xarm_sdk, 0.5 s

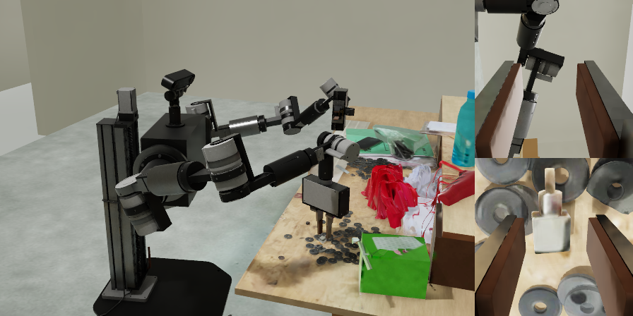R 622 -387 34, 3 5 -100, 77 -64 0, 25. L 651 -49 306, -13 -99 9, 1 9 100, 23. Base. Head -18 22. Camera 565 -1862 802, -13 93 -34, 99 14 0
right.set_servo_cartesian([621.5, -387.0, 33.9, -179.8, -3.3, 50.2])
right.set_gripper_position(290)
left.set_servo_cartesian([650.6, -48.7, 306.2, 85.0, -0.1, -7.6])
left.set_gripper_position(258)
base.move(0.0, 0.0, 0.0)
head.move(-17.9, 21.9)

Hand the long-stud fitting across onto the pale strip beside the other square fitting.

right.set_servo_cartesian([621.1, -386.2, 27.6, -179.8, -4.6, 49.8])
right.set_gripper_position(295)
left.set_servo_cartesian([650.5, -48.5, 306.4, 85.0, -0.2, -7.6])
head.move(-17.8, 22.0)
